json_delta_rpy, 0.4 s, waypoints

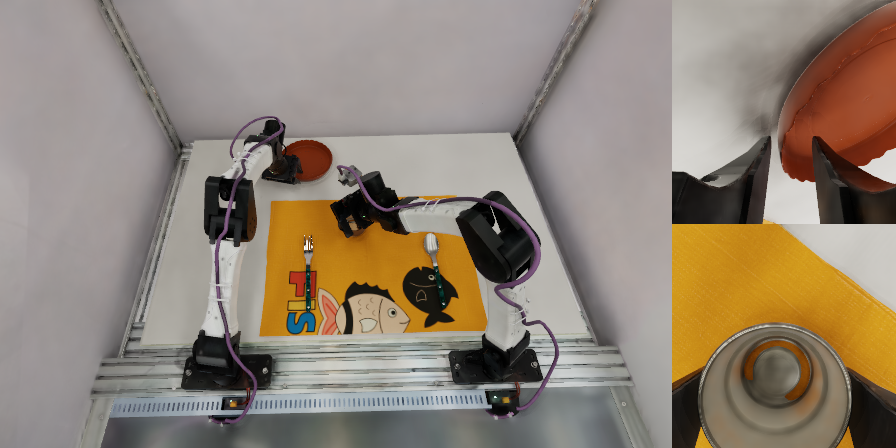R 400 3 57, 60 46 -66, 61 -79 0, 90. L 579 171 24, 40 -10 -91, 88 -21 42, 30. Camera -190 50 916, 55 0 -83, -2 -100 -1

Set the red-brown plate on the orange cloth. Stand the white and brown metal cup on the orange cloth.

{"right": {"position": {"x": 0.1, "y": 0.0, "z": -0.2}, "rotation": {"roll": 0.0, "pitch": 0.0, "yaw": -0.1}, "grip": 1.00}, "left": {"position": {"x": 1.6, "y": -0.2, "z": 0.7}, "rotation": {"roll": -0.1, "pitch": -0.4, "yaw": 0.0}}}
